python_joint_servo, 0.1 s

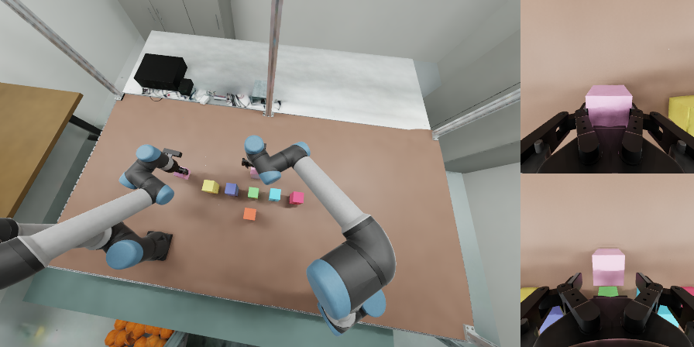R joints -143 -51 69 -108 -90 37, 506 29 154, 0 0 -100, 2 -100 0, 85. L joints -206 -85 130 -135 -90 -20, 430 474 93, 0 0 -100, -9 -100 0, 51. Camera 250 -34 959, 27 4 -96, 15 -99 0
right.servo_j([-2.488, -0.884, 1.199, -1.883, -1.572, 0.638])
right.gripper.move(0.085)
left.servo_j([-3.587, -1.491, 2.270, -2.349, -1.570, -0.348])
left.gripper.move(0.051)

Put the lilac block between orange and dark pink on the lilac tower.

right.servo_j([-2.499, -0.897, 1.212, -1.884, -1.572, 0.628])
left.gripper.move(0.011)
